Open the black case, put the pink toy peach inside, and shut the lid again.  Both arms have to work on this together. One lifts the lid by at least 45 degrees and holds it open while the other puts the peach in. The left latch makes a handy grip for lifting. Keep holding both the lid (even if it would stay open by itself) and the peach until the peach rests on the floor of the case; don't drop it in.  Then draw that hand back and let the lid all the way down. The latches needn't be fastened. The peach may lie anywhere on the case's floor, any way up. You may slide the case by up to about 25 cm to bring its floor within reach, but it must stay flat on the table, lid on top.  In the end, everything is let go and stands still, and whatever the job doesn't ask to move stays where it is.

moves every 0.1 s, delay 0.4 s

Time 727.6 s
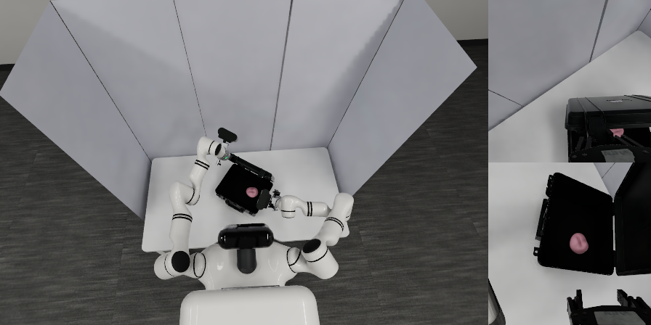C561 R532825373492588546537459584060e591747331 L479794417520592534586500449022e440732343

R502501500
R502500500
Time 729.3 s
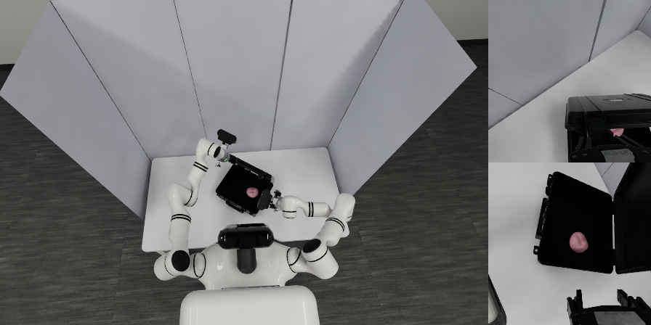C561 R533825373492588546537460584060e592746330 L478795414521592535586500449023e436736342

L491507492
L491507492
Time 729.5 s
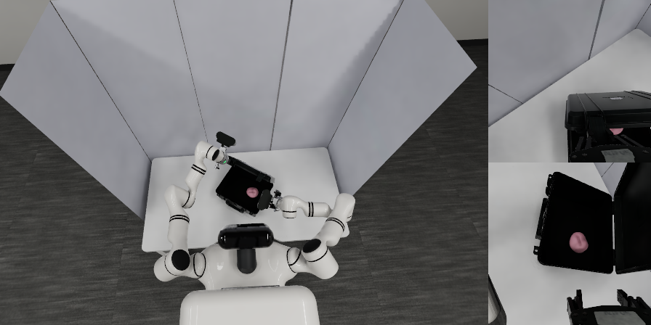C561 R533825373492588546537460584060e592746330 L477797411521592534586500449023e433739342

L490508491501499500490
L490509490
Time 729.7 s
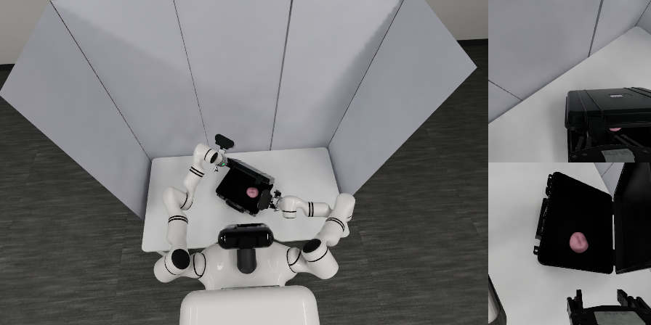C561 R533825373492588546537460584060e592746330 L475798409521591534586500449023e430742341

L490510491
L490510491501500500490
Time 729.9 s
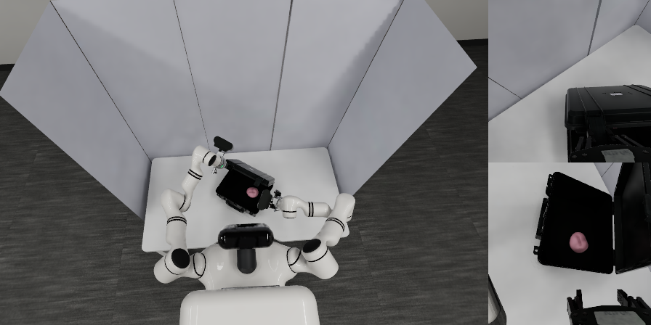C561 R533825373492588546537460584060e592746330 L474799407521591534586499448023e428744339

L490510491
L490510490501499500490
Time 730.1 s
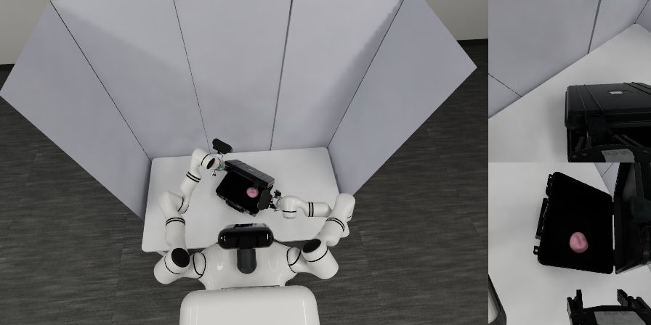C561 R533825373492588546537460584060e592746330 L473801405522591535586499449023e426747338

L492507493
L492508493501500500490
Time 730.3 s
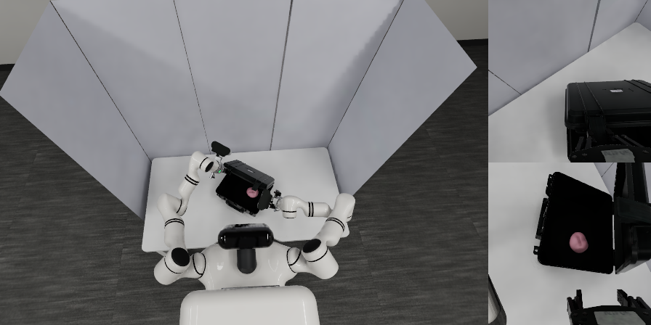C561 R533825373492588546537460584060e592746330 L472802403522591536586499449023e424749337

L492509494
L491511493501500500490
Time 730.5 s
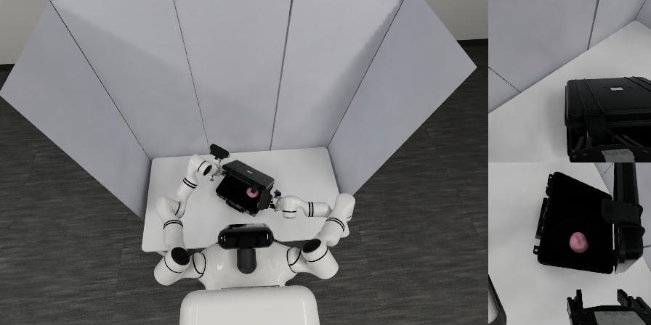C561 R533825373492588546537460584060e592746330 L470804401522590536586499449023e422752335

L492511493502499500490
L492512493
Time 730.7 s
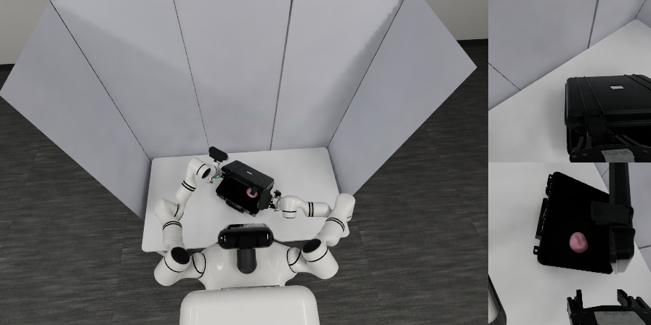C561 R533825373492588546537460584060e592746330 L469806399523590536586499449023e420754333

L492511493502500499490
L492511493
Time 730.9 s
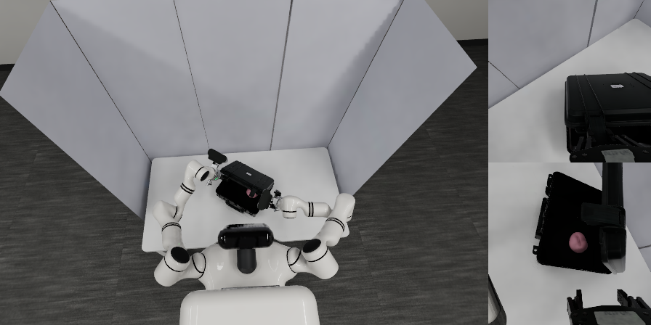C561 R533825373492588546537460584060e592746330 L468808397523590537586499448023e418756331

L493509494
L494510495501499500490
